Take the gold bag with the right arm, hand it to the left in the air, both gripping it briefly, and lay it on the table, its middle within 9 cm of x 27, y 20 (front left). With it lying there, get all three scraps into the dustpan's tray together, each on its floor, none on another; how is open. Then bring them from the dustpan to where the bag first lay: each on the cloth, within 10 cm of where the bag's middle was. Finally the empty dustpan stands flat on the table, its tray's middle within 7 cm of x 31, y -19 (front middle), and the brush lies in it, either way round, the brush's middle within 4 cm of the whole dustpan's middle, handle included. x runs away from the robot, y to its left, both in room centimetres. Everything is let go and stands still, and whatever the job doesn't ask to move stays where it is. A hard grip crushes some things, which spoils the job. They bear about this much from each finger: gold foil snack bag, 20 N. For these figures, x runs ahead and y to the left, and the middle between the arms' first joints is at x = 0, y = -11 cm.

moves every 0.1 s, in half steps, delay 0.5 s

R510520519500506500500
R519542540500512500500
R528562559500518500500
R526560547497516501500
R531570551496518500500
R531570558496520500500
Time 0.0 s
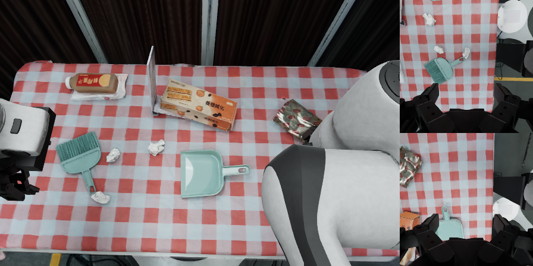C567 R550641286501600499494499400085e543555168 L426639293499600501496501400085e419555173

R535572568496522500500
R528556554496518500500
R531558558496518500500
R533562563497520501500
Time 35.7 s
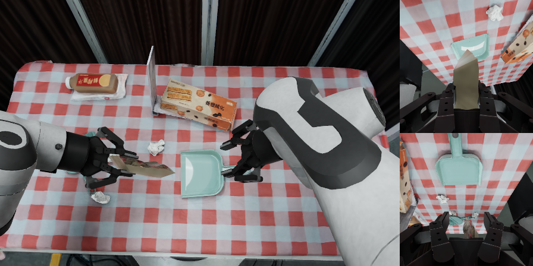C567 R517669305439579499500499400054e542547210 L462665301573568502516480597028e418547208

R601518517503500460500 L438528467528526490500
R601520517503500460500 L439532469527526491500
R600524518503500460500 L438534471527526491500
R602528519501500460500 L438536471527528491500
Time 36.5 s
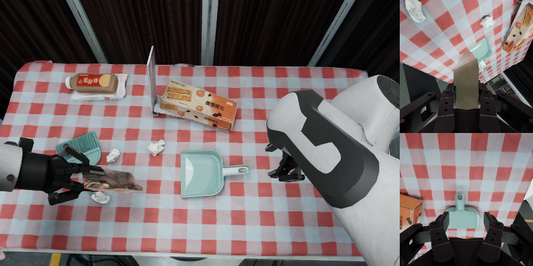C567 R544674306467594499501499400054e543547211 L444670295578563504533454582028e415547208

R565516526504500474500 L426536479530530490500
R536508527505500483500 L419538476532532489500
R516500526504498489500 L434534482525526491500
R507496525506498491500 L430536481528528490500
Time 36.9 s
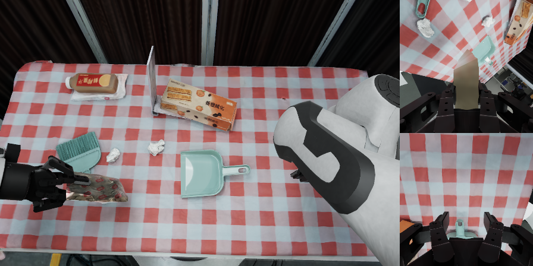C567 R561679307486599498501498400054e545548214 L434674290580559503541440569028e413547213

R506494524506498491500 L426538479530530490500
R506496524506500491500 L438530482525526491500
R503496520505500493500 L431534479528526490500
R499500514 L425536477530530488500
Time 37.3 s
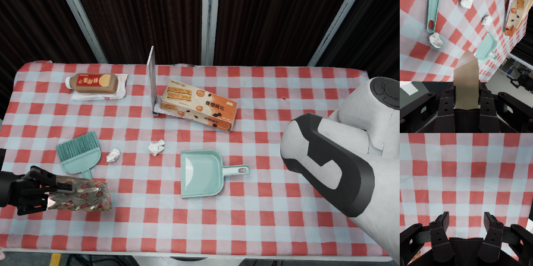C567 R570682307496600497501497400054e547548217 L423677287583556502547430554028e410549221

R494502509 L437530479525526491500
R494502504 L429534478528528490500
R496502500 L423536476530530488500
L437530479525526491500
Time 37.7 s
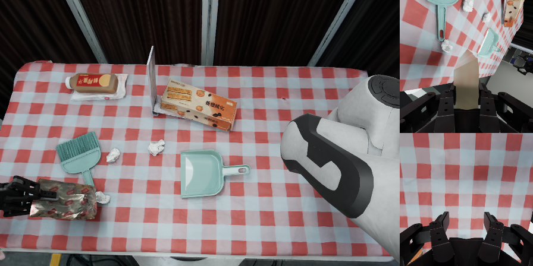C567 R571681308499600499501499400054e547548218 L414681284584554500550422538028e407551230

L435540479526526489500
L441548481528526490500
L451544483525524491500
L467552487516518491500
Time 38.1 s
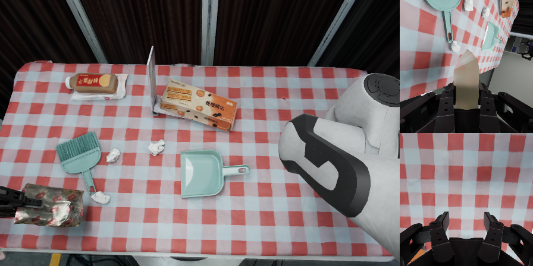C567 R571681310500600500501500400054e547548218 L404685281586551497551416521028e404555239

L481552493509512493500
L493548497505510493500
L496544499505506493500
L497538503504504495500
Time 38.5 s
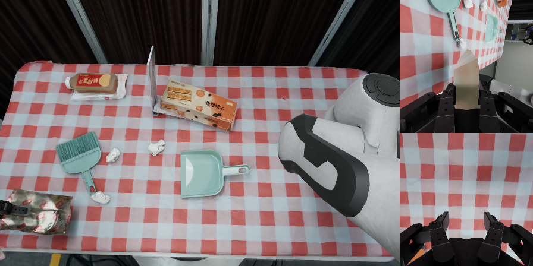C567 R571681310500600500501500400054e548548218 L395689278587550495550413504028e399559247

L496534505506502496500
L497532507506500496500
L497532507506500496500
L498534510508498497500
